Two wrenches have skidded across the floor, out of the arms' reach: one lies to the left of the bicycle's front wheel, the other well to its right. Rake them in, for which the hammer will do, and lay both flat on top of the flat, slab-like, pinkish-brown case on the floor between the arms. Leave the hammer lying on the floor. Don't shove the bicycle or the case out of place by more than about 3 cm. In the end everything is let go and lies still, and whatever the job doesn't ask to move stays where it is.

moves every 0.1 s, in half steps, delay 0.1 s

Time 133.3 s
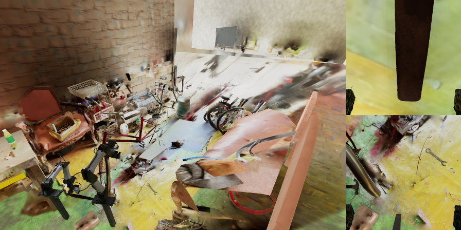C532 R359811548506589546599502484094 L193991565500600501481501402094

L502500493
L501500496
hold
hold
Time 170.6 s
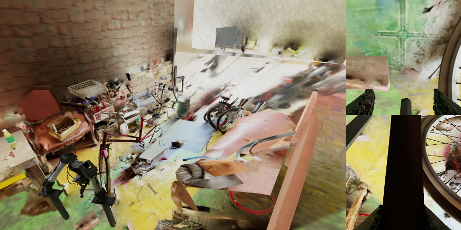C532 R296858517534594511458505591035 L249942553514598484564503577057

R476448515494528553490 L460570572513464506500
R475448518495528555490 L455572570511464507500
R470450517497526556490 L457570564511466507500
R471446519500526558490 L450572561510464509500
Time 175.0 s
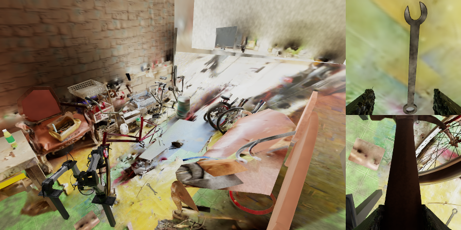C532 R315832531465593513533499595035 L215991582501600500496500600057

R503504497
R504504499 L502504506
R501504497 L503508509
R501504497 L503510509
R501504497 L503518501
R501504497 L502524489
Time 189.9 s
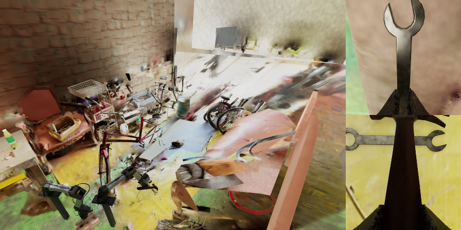C532 R420974572523596518567498426035 L258992490501600499575498434010

R410514386477490530490 L499504503
R407512385477490530490 L497504503
R406510381479488529490 L497502503
R404508382477488530490 L497502503
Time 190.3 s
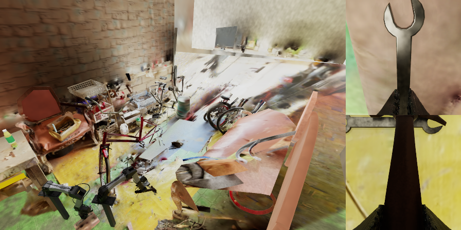C532 R414974560522596518569497427035 L258992490501600499575499434010

R403508380477488530490 L497502503499500504540
R401508381479488529490 L499502503499500504540
R400508383479488529490 L499500503499498503530
R399506381479488529490 L497500503499498503505
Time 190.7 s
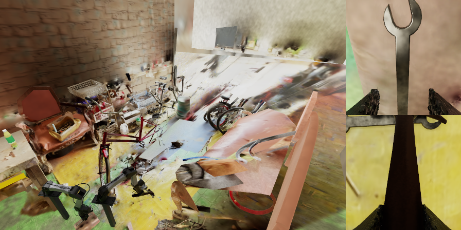C532 R409974550521596517570497429035 L259992490500600499574500433049

R399506381479488529490
R400504383479488529490
R400504383479488529490
R397504380479486531490
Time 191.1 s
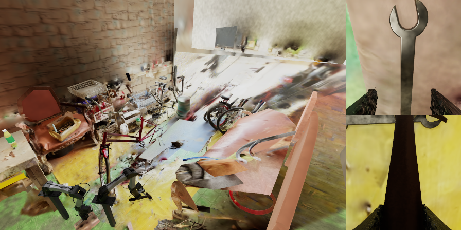C532 R403974538520597515572496430035 L258992491499600499575501434052

R397504386481486530490
R394504385481486530490 L509494497
R390504385481486530490 L518490496
R392506390483486530490 L524486496
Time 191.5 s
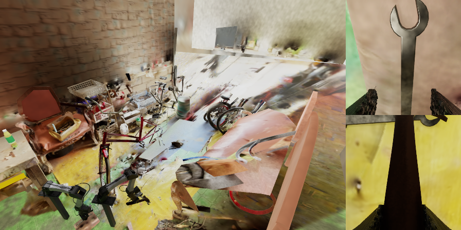C532 R398974526519597514573495432035 L258992491498600500575501434052

R389508389483486530490 L534472494
R387510388485486529490 L544456492
R386512397487488528490 L549446493498500494500
R385512406488488530490 L551442494499500492500
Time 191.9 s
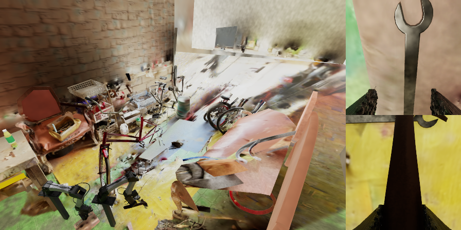C532 R393973515519598511574493433035 L258991491496600500575503434052

R388508421489488529490 L537446497499500492500
R390506432491488529490 L523452500
R398494448500490523490 L522452507499496496500
R410482463507490519490 L528452513498494494500
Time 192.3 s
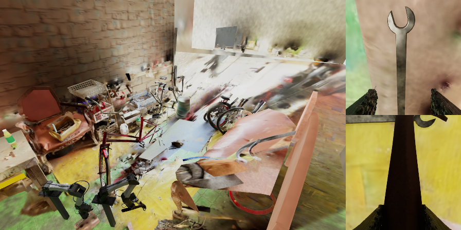C532 R390973508520597511575492434035 L259985491496600500575503434052

R425468487517490511490 L537450519499494492500
R441458513527488503490 L535448521499494492500
R445460548530482502490 L531450527499492492500
R443466572532476501490 L527452533499490492500
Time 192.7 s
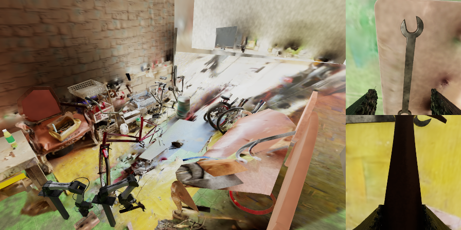C532 R387968505525596515575491434035 L260980494496600499578503437052

R430480587524472508490 L526458535499490492500
R414490591519472517490 L526462535499492492500
R409498571510476522490 L530466530501494491500
R414502563504480524490 L531468531500494489500
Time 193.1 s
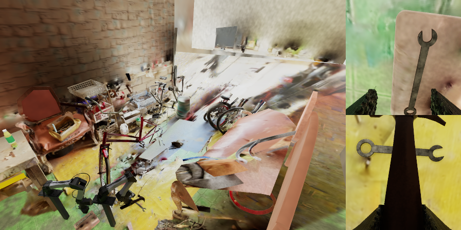C532 R384964520529591529583490445035 L258976500495600499582503443052

R426504561501482521490 L528468537500492489500
R434504558499484520490 L527468539501492491500
R437500561496482518490 L530468540500490489500
R442498564495482517490 L530468540502492489500
